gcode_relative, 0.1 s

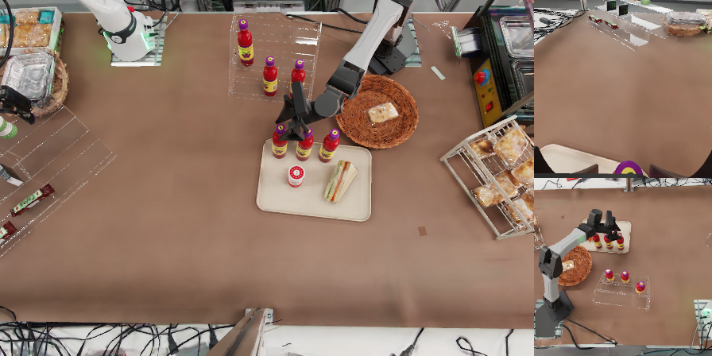R 561 113 181, 80 -42 -42, -45 -89 2, 56. Camera 844 473 1049, -18 -28 -94, -83 56 -1

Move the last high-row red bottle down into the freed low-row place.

G91 G1 X0.0 Y0.0 Z0.0 A0.0 B0.0 C0.0 S53.2
